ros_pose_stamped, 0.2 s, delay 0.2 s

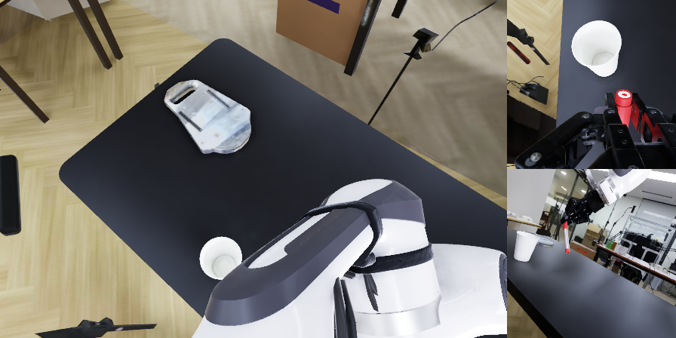R 494 -18 219, -19 56 -81, 97 0 -24, 19. Camera 370 -47 838, 35 29 -89, 64 -77 0
pose: {position: {x: 0.4944, y: -0.0175, z: 0.2191}, orientation: {x: -0.697, y: -0.647, z: -0.124, w: 0.284}}
gripper: {position: 0.0191}

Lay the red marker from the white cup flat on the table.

pose: {position: {x: 0.5128, y: -0.0693, z: 0.1427}, orientation: {x: -0.790, y: -0.607, z: 0.043, w: 0.071}}
gripper: {position: 0.0000}
